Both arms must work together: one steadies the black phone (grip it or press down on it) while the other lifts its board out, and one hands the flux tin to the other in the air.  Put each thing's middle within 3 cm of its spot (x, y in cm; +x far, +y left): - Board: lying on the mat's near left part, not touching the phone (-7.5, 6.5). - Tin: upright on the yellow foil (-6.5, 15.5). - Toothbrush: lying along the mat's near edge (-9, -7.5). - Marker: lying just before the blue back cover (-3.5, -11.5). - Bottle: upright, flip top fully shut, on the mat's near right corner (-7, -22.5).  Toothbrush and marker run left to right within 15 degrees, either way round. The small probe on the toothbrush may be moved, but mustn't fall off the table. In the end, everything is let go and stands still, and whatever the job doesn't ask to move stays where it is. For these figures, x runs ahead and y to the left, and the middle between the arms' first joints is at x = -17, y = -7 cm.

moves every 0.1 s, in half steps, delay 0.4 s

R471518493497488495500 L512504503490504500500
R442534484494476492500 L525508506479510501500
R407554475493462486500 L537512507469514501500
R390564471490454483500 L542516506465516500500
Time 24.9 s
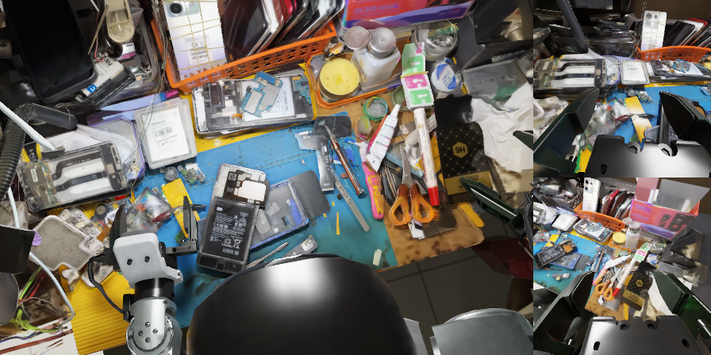C580 R566631281450560562578502562082e584628219 L462659271489530595599499512082e477641183

R373570463489448485500 L543520502463516499500
R364568457488446491500e558388539 L543522500461516501500
R359562453493452504500 L556518499462520497500
R365560447494458509500 L560516498462518495500
R373560438496466516500e496500592 L554522497461518499500
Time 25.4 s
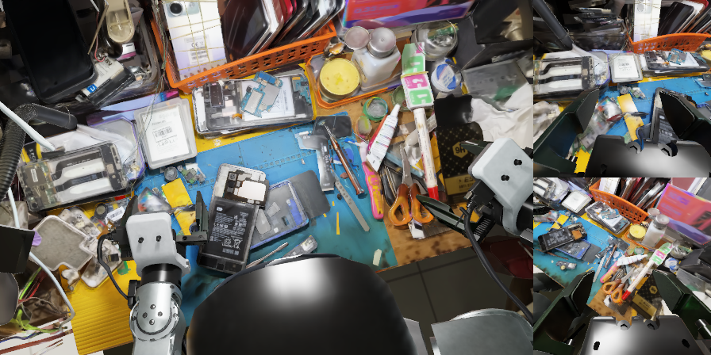C580 R551642278446570547563497577082e585625219 L467660273495545589600502505082e473645190

R378560425495468519500 L550528496460520505500
R385562414498472526500 L556534497462524505500
R391560408502472527500 L565532502467524498500
R393554406507472529500 L563528503475520500500e487490546
R390548410513472532500 L556524505479516501500e482488539
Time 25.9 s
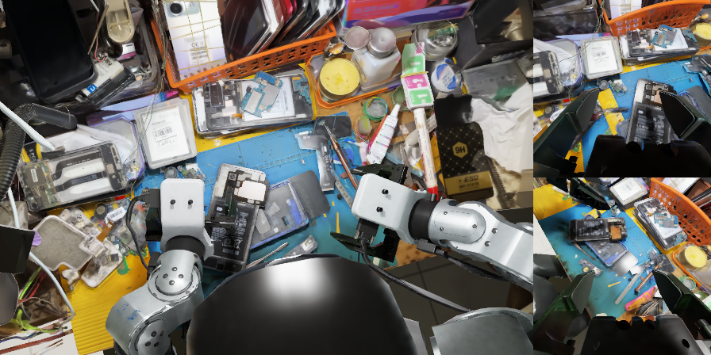C580 R523655269433570525532497595082e591612234 L478662276504566575600501494082e466650211

R402540419511474531500 L548520505485514501495
R417532426510476527500 L544518506488512499495
R450516451506484518500 L524512504492506500500
R476502472504490509500 L509504504e491494512
R491492487501496506500 Le486494507
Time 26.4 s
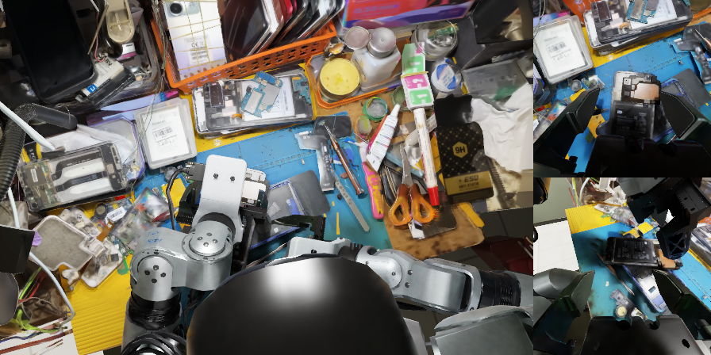C580 R498667252416553514515499599082e581631234 L489668277511580559598502480081e464649224

R492488492499498506500 L501498504
R492488492 L503496503
R492488492 L503494505
R493488494 L499496504
R495492497
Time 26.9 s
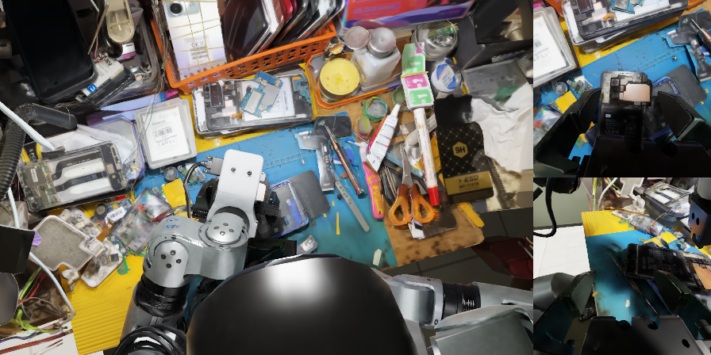C580 R491672245412546508507495600082e576637233 L493670277512583555597501477077e464648227

R497494497
hold
hold
hold
hold
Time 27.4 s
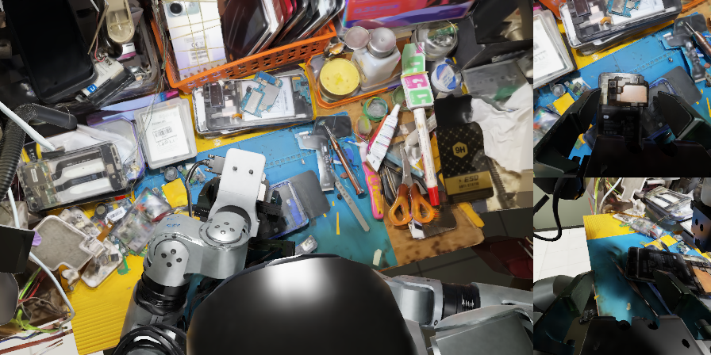C580 R490671244411544508507496600082e576637233 L494670278514582555597500476077e464648227

R500510498 L498518500
R501520496 L498534500
R503526497 L491530502
R502526499 L495512503e476492496
R502518499 L500502500504502501479e475492502
R504516499 L502500499502502500479
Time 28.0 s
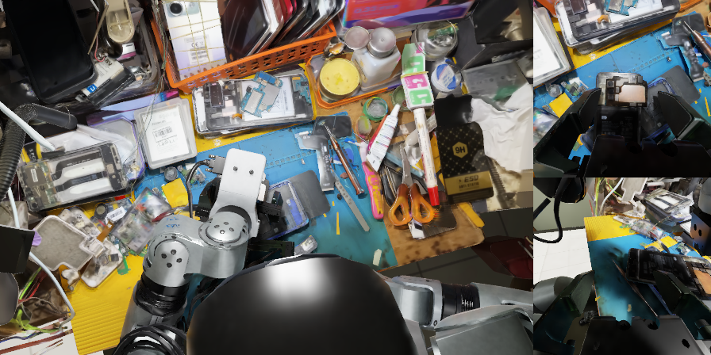C580 R490671244410543508507496600082e576637233 L494671277515583554597498476077e464648227

R509516498501498494500 L509500496500502498489
R509516498501498494500 L502500499500500500491
R509516498499498494500 L500502498500500500491
R508516500499498494500 L500502500500500500491
R506514499499500494500 L500478500
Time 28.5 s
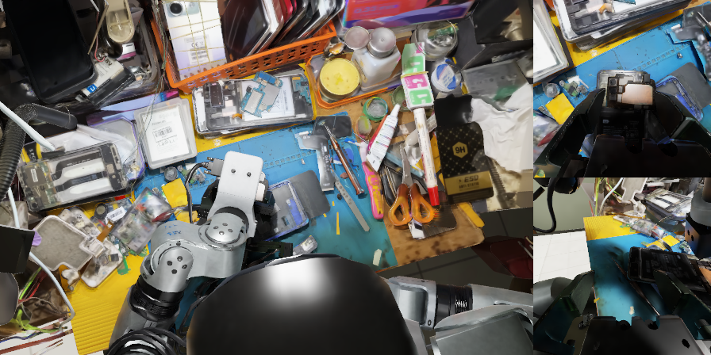C580 R489672244409541508507496600082e575638233 L493674278514582555597500476066e461647225

R506514499499500494500 L500454500
R506512499499500494500 L502460499
R506512499499500494500 L505478497e487492513
R506512499 L500494500e488494505
R506512499 L504496501
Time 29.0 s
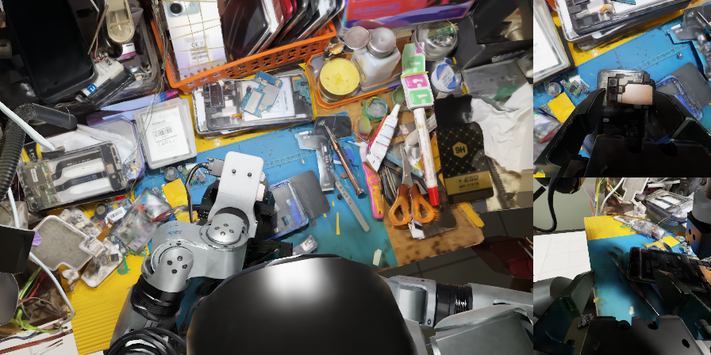C580 R489673244409541508506495600082e575638233 L493673278512582555597501476066e461647225

R506512499 L504496501
R506512499 L504496501
R506512499
R506512499
R506512499
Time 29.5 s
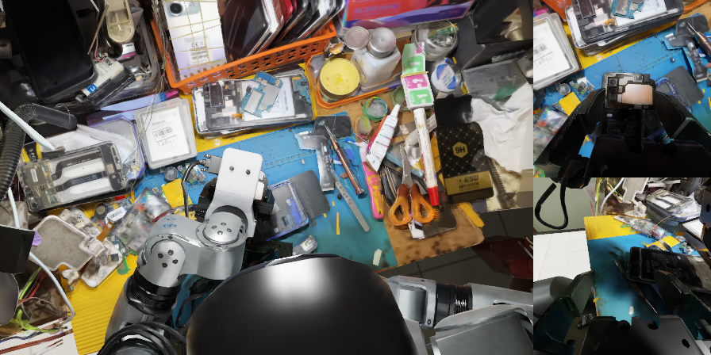C580 R489673244409541508506495600082e575638233 L493669277513582555597501476066e460646228

R506512499
R506512499 L481498475507520496490
R506512499 L461496449514540491490
R506512499 L437492429525558492490
R506512499 L432486426529566491490e374382348
R533488502498502493500 L429484421528570496490e389332354
R557464504498504493500 L444478418528580496490
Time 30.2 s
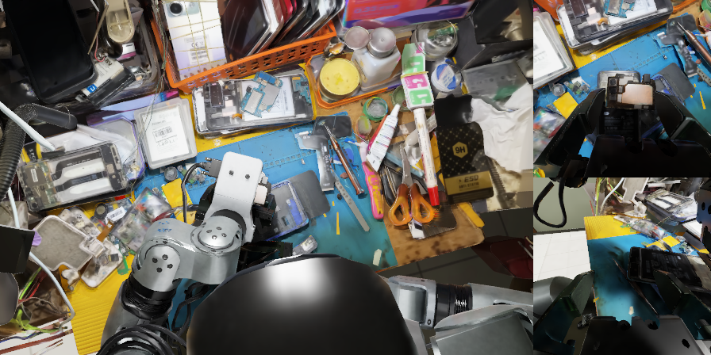C580 R489673244409541508506495600082e575637233 L493668274521581555595496468065e457644224

R581452538494518490491 L460482418518580500490
R579438575495530497491 L445502413508574516490
R580446604494542492487 L449514424503562521490
R582454612492546490491 L453526431499552520490
R586458613492550490487 L467534459500532516490
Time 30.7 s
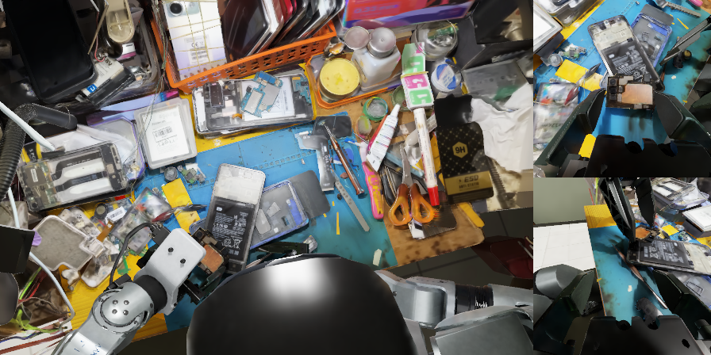C580 R498673244413549508507496600080e580632233 L478670251551575543569494428065e437619195

R590462614492552490491e521436499 L479542476500516510490
R597466608490562489488e516440492 L489532485497506505490
R606470604490570489492 L494520484495502503490
R609478586490576489491 L493510486495502503514
R607482577492580490495 L492508490495500503512
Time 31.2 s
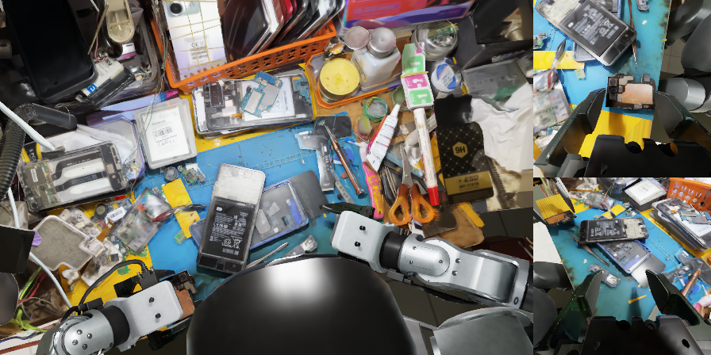C580 R519666264426561529537501593059e590615234 L470674237556579524538501408065e436608190

R604486562492582490494 L489472493499496498507
R604490554492582490500 L486436497502492490500
R602494545492580490495 L486408515518480467500
R599496543492576492500e500514492 L480400538532470452500
R565494530497550495500e499514494 L480436530525476465500
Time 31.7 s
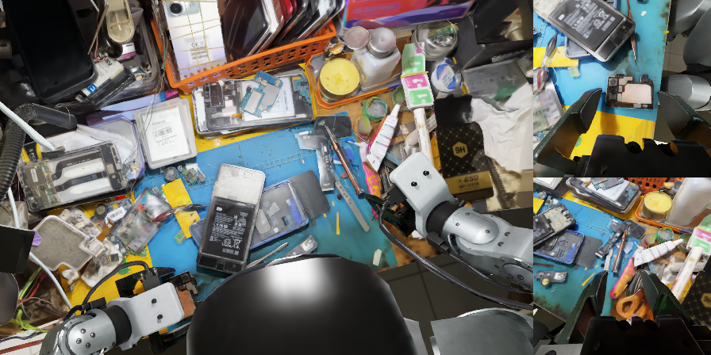C580 R543665280457574552580504560044e593604231 L469676236556580523537500407076e437609190

R532490522502524499500 L487470511510490486500
R512488519506508499500 L494492501
R508486518506504499500 L494498499
R506486518506504499500
R506486518508502500500 L497500497
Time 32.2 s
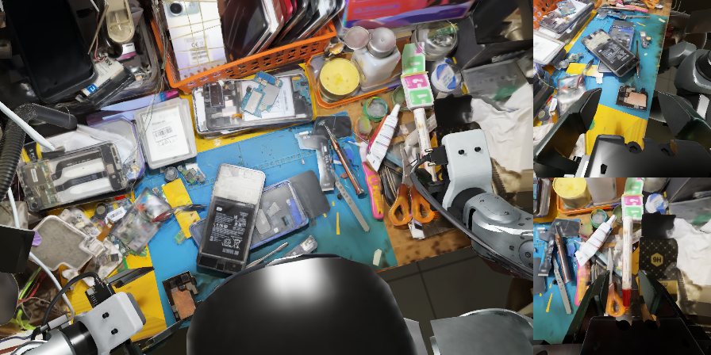C580 R561666285490581558599502515039e593605229 L467662238568562539550501413076e441606183

R503490513506502499500 L497500497
R502492511 L499502498
R501496506
R501498504
hold
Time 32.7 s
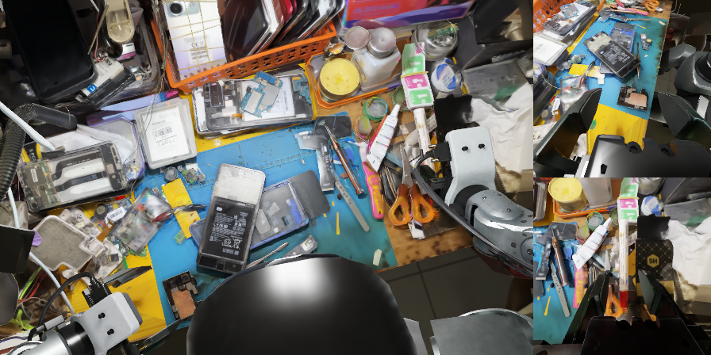C580 R563665287492580559599501512039e593604230 L466661239568561540551501414076e441605183

hold
hold
hold
R499518504
R500538510
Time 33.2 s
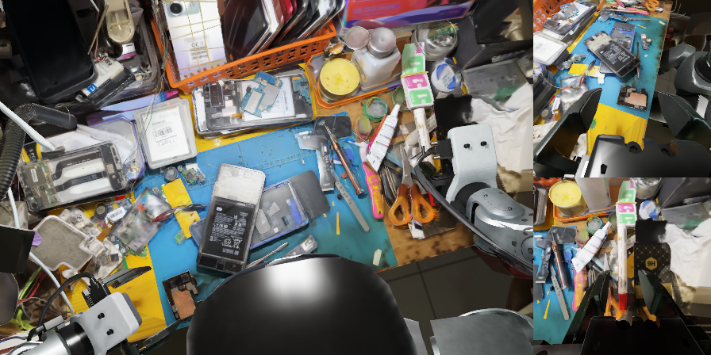C580 R563665288492580560599501512039e593605230 L466661238568562540551500414076e441605183

R501548504498502500495
R504550493496500499495
R503534488
R502516492
R499506494498500500474
R497504495498500500474
R497504495498500500487
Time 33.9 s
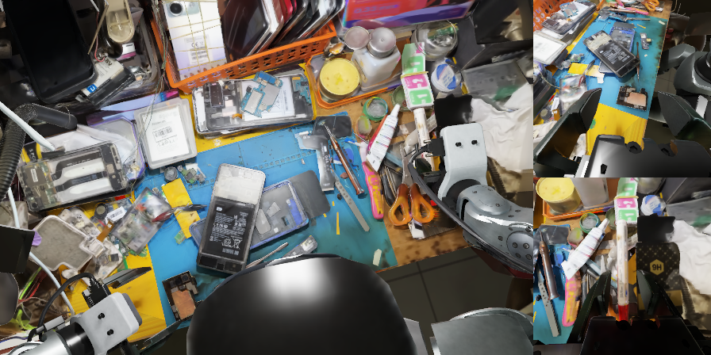C580 R563671290493579561599501511034e592610231 L466661238568562540551500414076e441605183

R497504495498500501493
R497504495498500501493
R497504495498500501493
R499486496
R499468496
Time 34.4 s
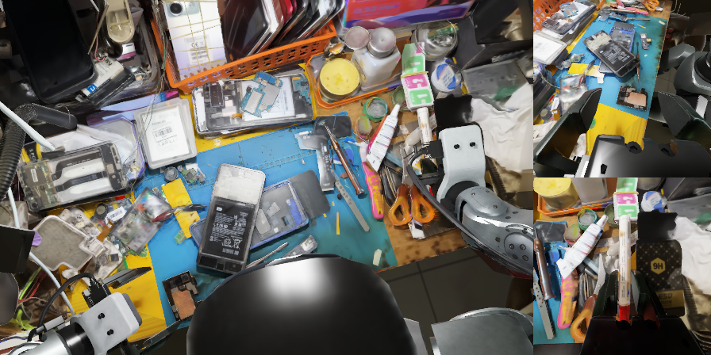C580 R563672290493579561599500511016e592611231 L466661238568562540551500414076e441605183

R498450500
R496442509
R495458511
R495476513
R498488510
R501494506
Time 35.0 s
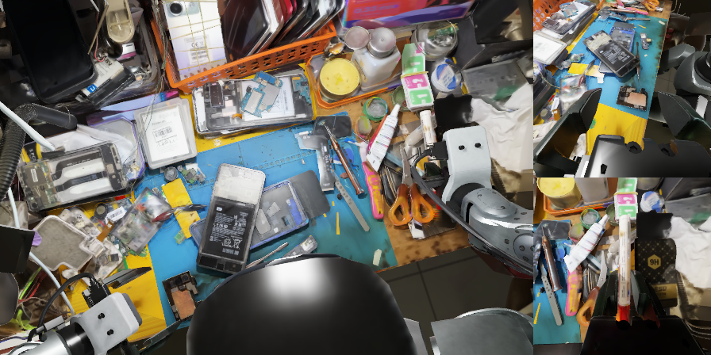C580 R563668287493581559599500512016e593607231 L466661238568562540551500414076e441605183

R501494506
R502494507
R503494505
R501496504
hold
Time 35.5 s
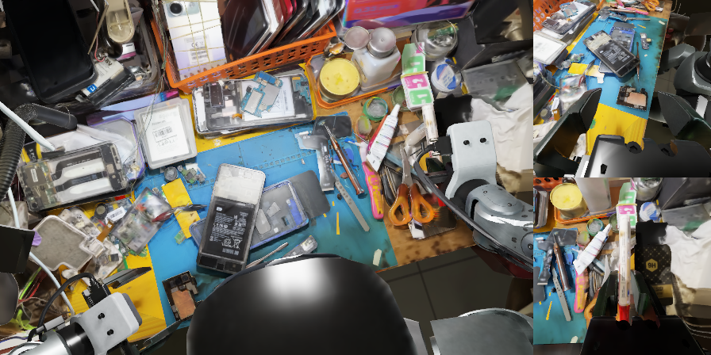C580 R562664288492580560599501512016e593604231 L466661238568562540551500414076e441605183

hold
hold
hold
R477500486500470500490
R453500472500440500490
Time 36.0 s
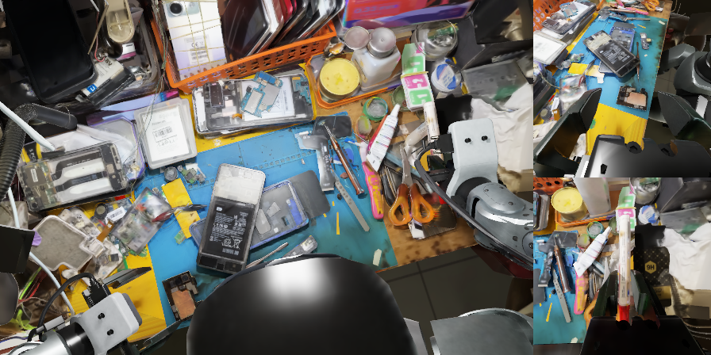C580 R563663289492579561599501511016e593604231 L466661238568562540551500414076e441605183

R437498464500418498490
R433494463502414499490
R433498461502414499490
R434500457502414499490
R431504454500414500490
R432510449499414498490
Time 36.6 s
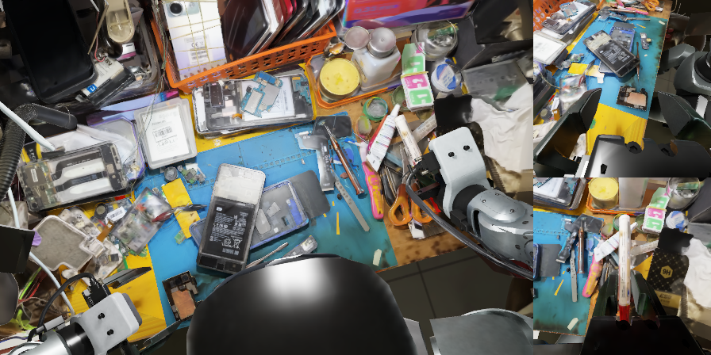C580 R555663284472580554590502544016e593600232 L466661238568562540551500414076e441605183

R429516444497416497490
R431526436493418494490
R430540425490418489490
R433548422491416486490
R436554425494420482490
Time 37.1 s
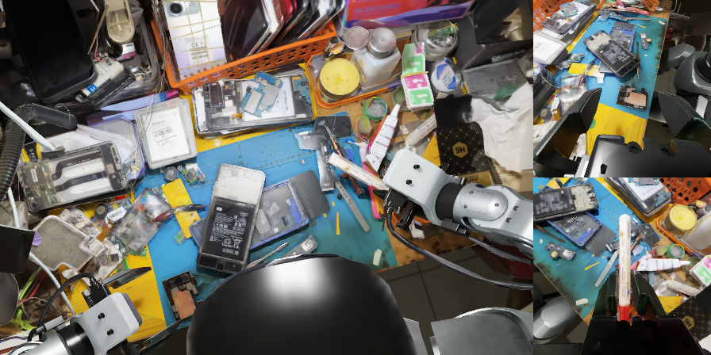C580 R540662278447578531549499587016e592597238 L466661238568562540551500414076e441605183

R443558429496424483490
R469560451496452485490
R494560474497476489490
R507540487498492491490
R501516494
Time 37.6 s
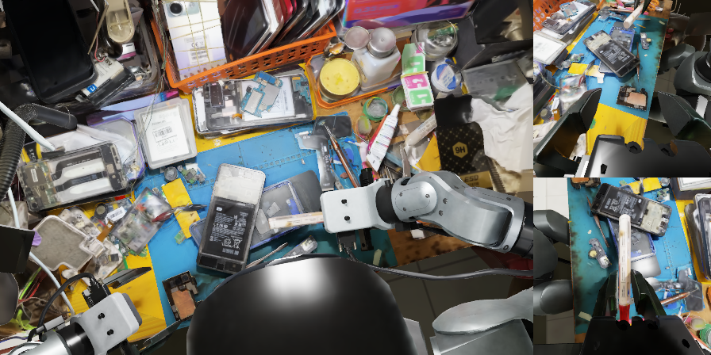C580 R519668264441580491482498598016e586614249 L466661238568562540551500414076e441605183

R503508495499498498516
R503506495499500498516
R503504495499500498512
R501504494
R501504494
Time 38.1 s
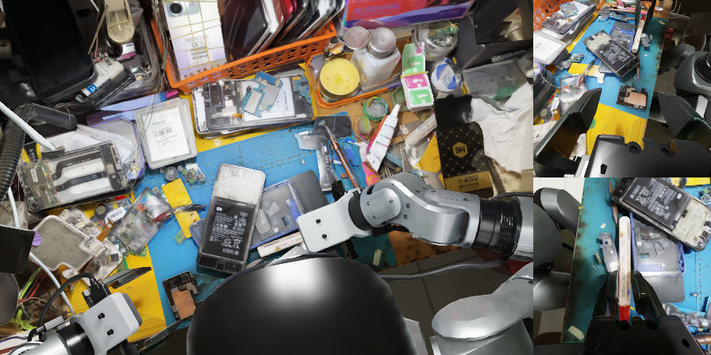C580 R516675260447583481466500594017e581621254 L466661238568562540551500414076e441605183

R501502496
R501502496
R501502496
R501502496
R501502496
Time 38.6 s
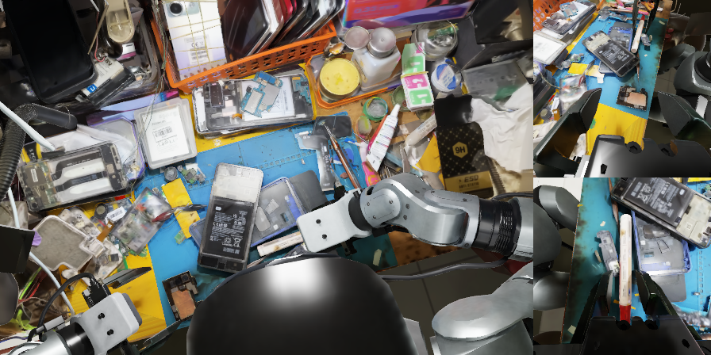C580 R516676260448583481466500594031e581621253 L466661238568562540551500414076e441605183

R501502496
R501502496
R501502496
R501502496
R501502496
R511474498500510502500
R518446502499520504500
R532444512501546513500
R538458522505564520500
R546472530507576522500
R539468542514576526500
R540470547515578524500
R544472550515580522500e511468437
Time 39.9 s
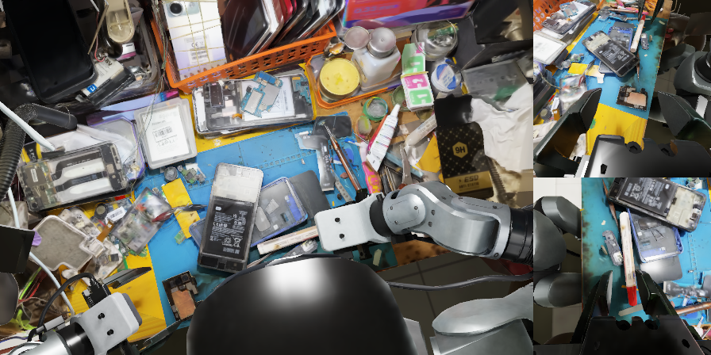C580 R523671260445583490485502599031e586615248 L466661238568562540551500414076e441605183

R542476549512582517500e507490438
R544480550509582513500
R535486543503580505500
R529494532495580503500
R520506519484578496500
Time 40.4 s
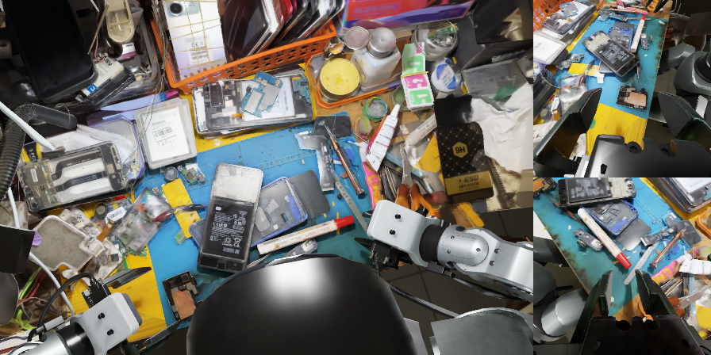C580 R534669263440576524538501593031e593603234 L466661238568562540551500414076e441605183

R511514513477576492500
R504522501467574490500
R502528492462574487500
R504524483471546491500
R508518477481520493500
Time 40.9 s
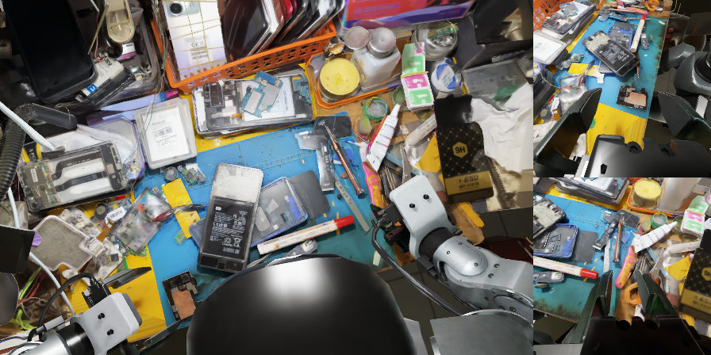C580 R543667274468573560589501547031e592610225 L466661238568562540551500414076e441605183

R512510484491504494500
R501502494
R499502496
hold
hold
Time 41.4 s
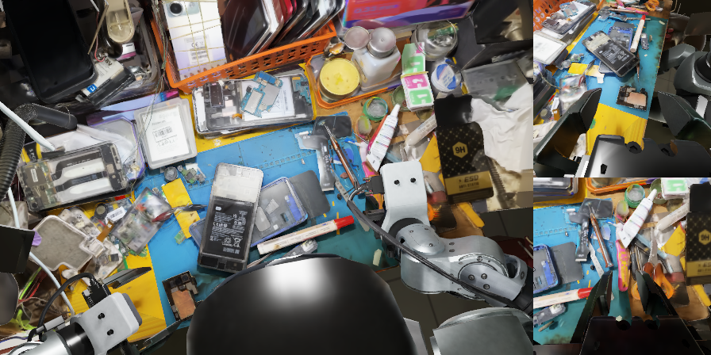C580 R543670275494584555600501510031e586625230 L466661238568562540551500414076e441605183

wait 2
R500516498500502500500
R500534498
R502538500
R504532501
R502518500
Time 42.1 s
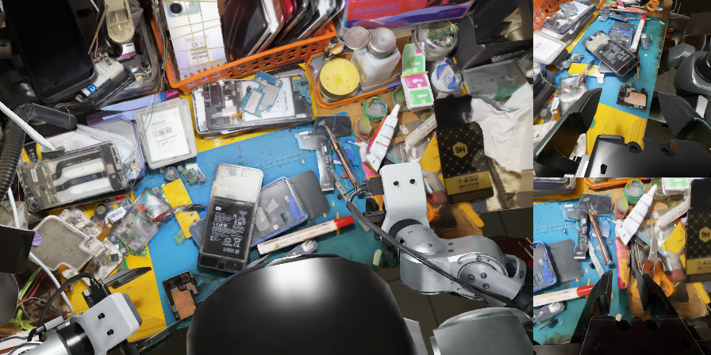C580 R543670274495584553600500510031e586625230 L466661238568562540551500414076e441605183

R502508499
R503506497500502500478
R503504497498502500478
R500504498498500500489
R501504496498500500490
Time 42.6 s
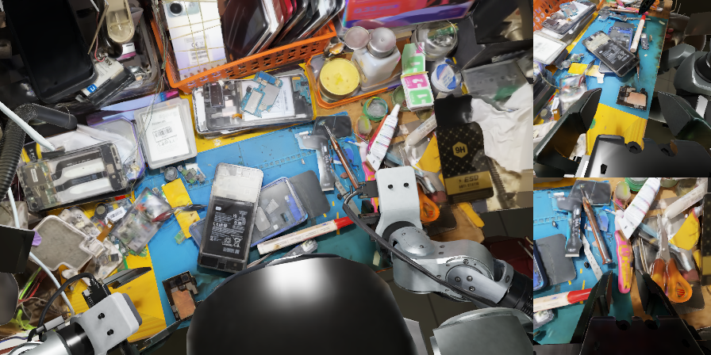C580 R543676274495584554600501509031e585628228 L466661238568562540551500414076e441605183

R501504496498500500490
R502504499498500500490
R502494499504500501490
R502486499508500500490
R500482500508492500490
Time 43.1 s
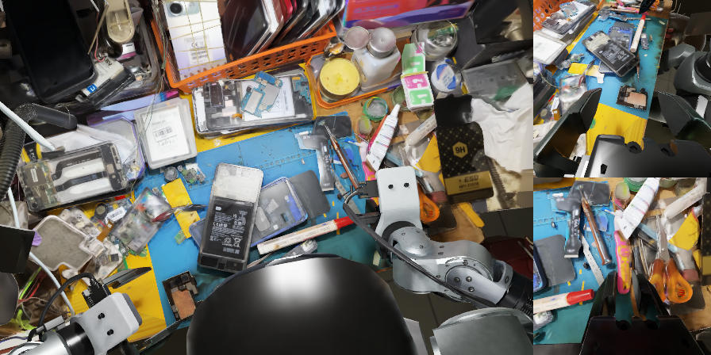C580 R543676275495584554600501508020e585628228 L466661238568562540551500414076e441605183

R499480506508486502490
R496482507506478501490
R496482507506472501490
R495478505503474505490
R497476505502480507490
R490470500491482529490
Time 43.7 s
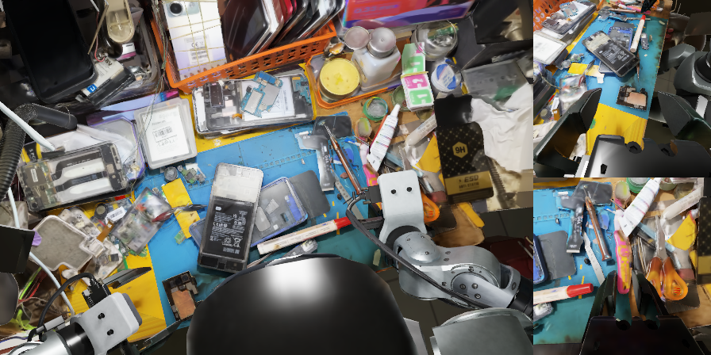C580 R544675273492583555599500514019e586625227 L466661238568562540551500414076e441605183

R485468494480482549490
R482468500472486563490
R477468509470490571490
R481472512468496571490
R486478507467498570490
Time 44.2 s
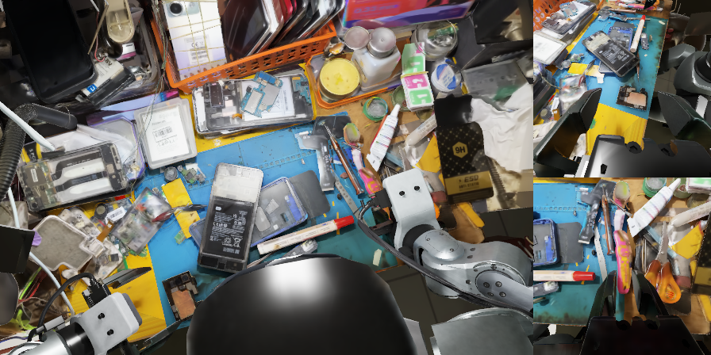C580 R544673272479584550595505530019e590617228 L466661238568562540551500414076e441605183

R490482500463498569490e495530513
R492486498461498569490e491546520
R499492496471498542490
R507498498486498517490
R504498499
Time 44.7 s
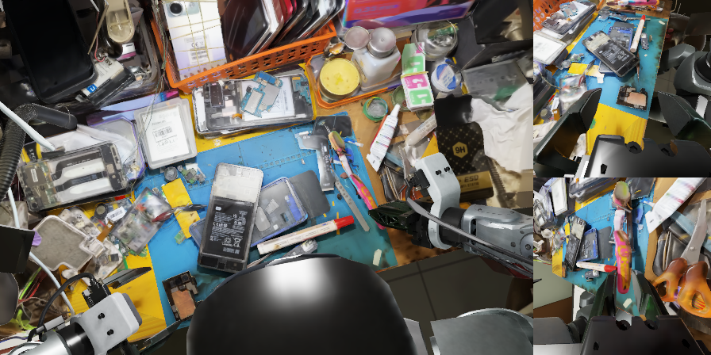C580 R540668270432570523573562528019e593607230 L466661238568562540551500414076e441605183

R502496507
R500496508
R500496508
R500496508
R500496508
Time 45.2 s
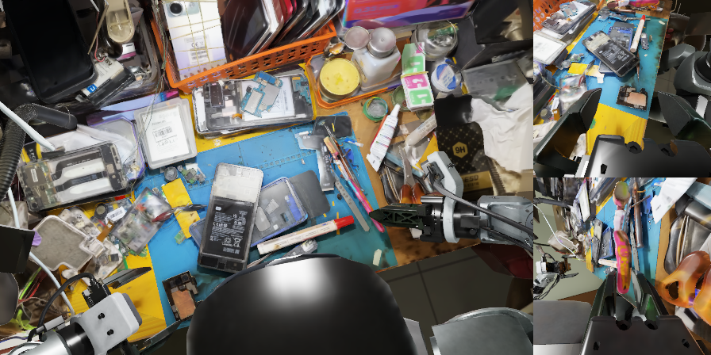C580 R539667268416554511555582517019e592612232 L466661238568562540551500414076e441605183

R501496506
R501498504
hold
hold
hold
R487498487517478490490
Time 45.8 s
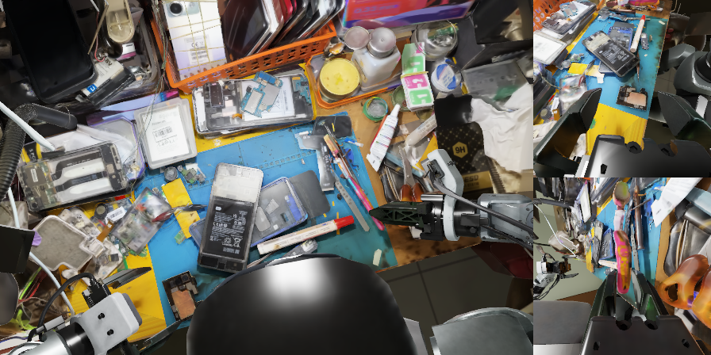C580 R539667269416553512555582518019e592612233 L466661238568562540551500414076e441605183

R476496473532454479490
R465494465544436472490
R463494464544432470490
R460498460546432472490
R464504454545432474490
R467510449547430476490
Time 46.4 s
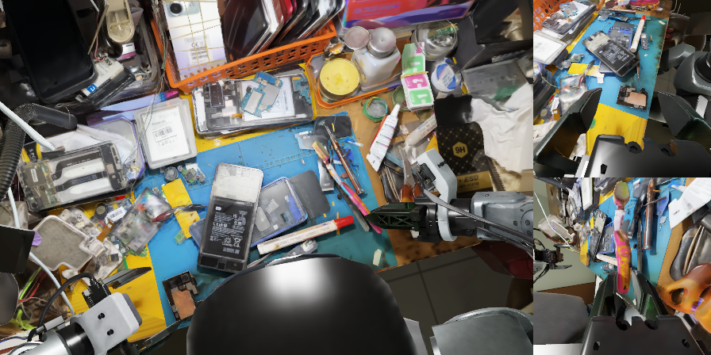C580 R537666267419559505556574536019e592611234 L466661238568562540551500414076e441605183

R470514447546430478490
R471522443547430483490
R471526441548430487490
R471532441550432489490
R471536441549432491490
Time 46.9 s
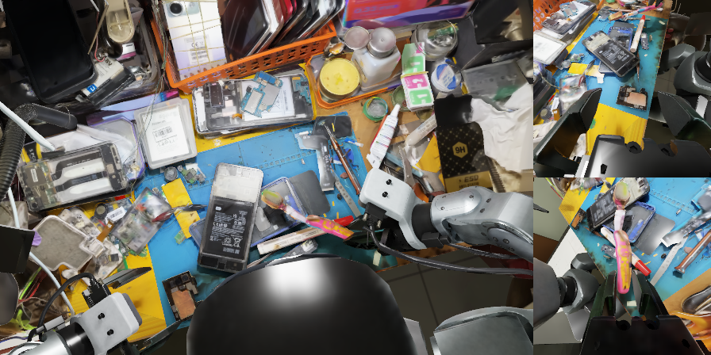C580 R528665259434575491536542584019e591610240 L466661238568562540551500414076e441605183

R482542456532454493490
R496548466514474495490
R503536472499490498490
R514528483498496493490
R503508488498498500514
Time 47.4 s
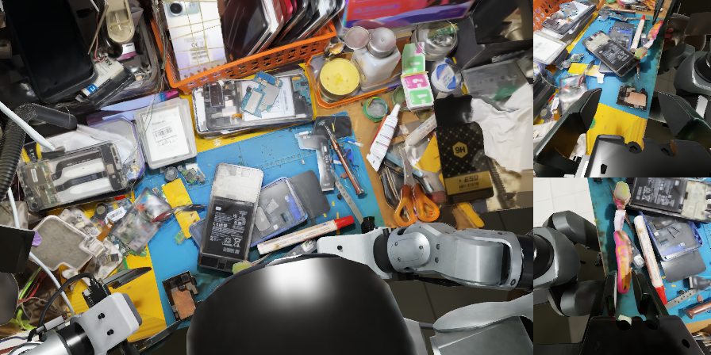C580 R521671250445583492490503599019e587616246 L466661238568562540551500414076e441605183

R505506489497500497514
R502504490499500498509
R498500489
R497498489
R497498495
